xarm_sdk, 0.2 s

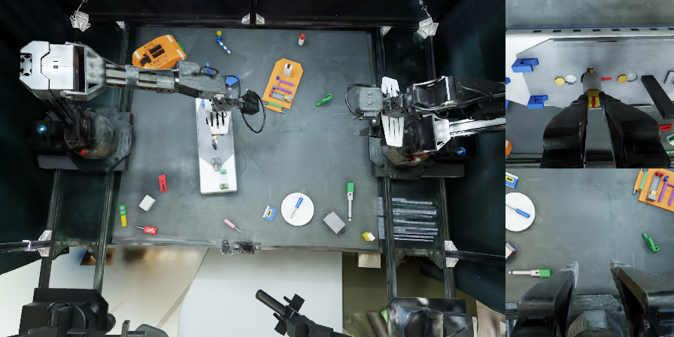R -5 -265 246, -1 47 -88, 100 0 -1, 33. L 56 111 83, -2 15 -99, -99 -13 0, 11. Camera -248 -16 963, 18 0 -98, 3 -100 0
right.set_servo_cartesian([-4.5, -265.2, 246.5, -179.7, -27.8, 90.0])
right.set_gripper_position(440)
left.set_servo_cartesian([56.2, 110.6, 82.8, 179.7, 8.7, -82.7])
left.set_gripper_position(140)

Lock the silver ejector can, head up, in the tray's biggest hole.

right.set_servo_cartesian([-4.5, -265.4, 246.2, -179.7, -27.8, 90.0])
right.set_gripper_position(445)
left.set_servo_cartesian([58.2, 110.2, 72.7, 178.3, 11.6, -83.0])
left.set_gripper_position(0)
